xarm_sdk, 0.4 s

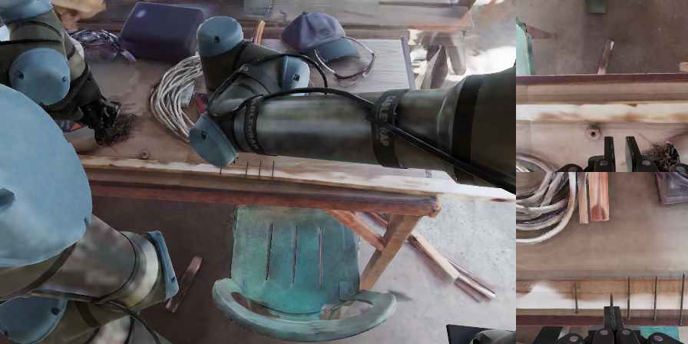R 393 146 94, 0 1 -100, 1 -100 -1, 1. L 385 440 153, 0 0 -100, -1 100 0, 13. Camera -108 0 759, 56 11 -82, 11 -99 -5
right.set_servo_cartesian([393.0, 146.3, 93.5, -179.6, -0.1, 0.4])
right.set_gripper_position(13)
left.set_servo_cartesian([385.1, 439.5, 152.7, 179.9, 0.1, -179.6])
left.set_gripper_position(131)

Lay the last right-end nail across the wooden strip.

right.set_servo_cartesian([390.8, 155.4, 90.0, -180.2, 0.2, 0.3])
right.set_gripper_position(0)
left.set_servo_cartesian([385.5, 443.7, 153.6, 179.9, 0.1, -179.6])
left.set_gripper_position(136)
